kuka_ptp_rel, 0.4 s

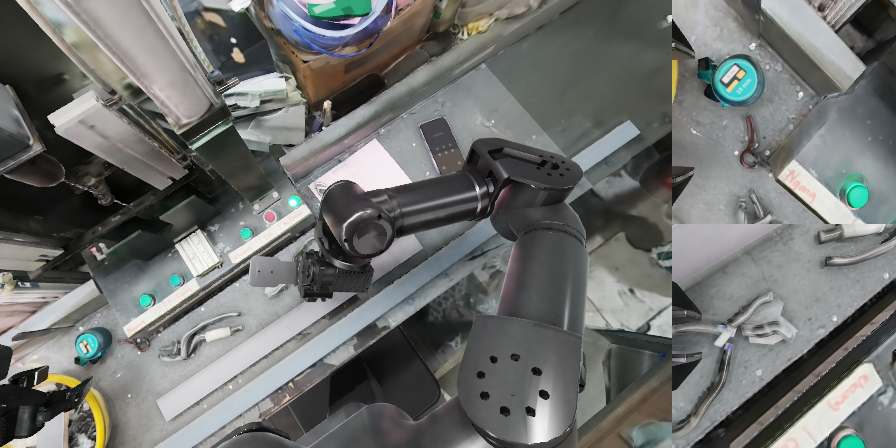R joints -42 -56 62 -136 -114 70 -55, 258 -107 59, 19 28 -94, 81 -58 -1, 24. L joints 22 91 18 -130 72 71 -17, 340 352 118, 18 -19 -97, -72 -69 0, 78. Camera 199 -150 759, 16 -11 -98, -55 -83 0

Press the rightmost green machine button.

R: PTP_REL {A1 5.74, A2 -15.91, A3 -11.85, A4 -6.71, A5 15.60, A6 -9.05, A7 24.26}
R: GRIP(0.0)
L: GRIP(79.0)
